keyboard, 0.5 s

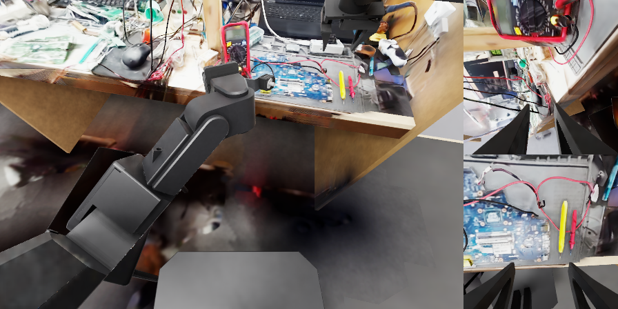R 250 284 463, 15 98 12, 98 -12 -18, 59. L -40 319 392, -30 35 89, 10 94 -33, 26. Base. Camera 411, 0 86 51, 100 0 0

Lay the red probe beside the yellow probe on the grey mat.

R> d1 f2 s1 z2 L> z2
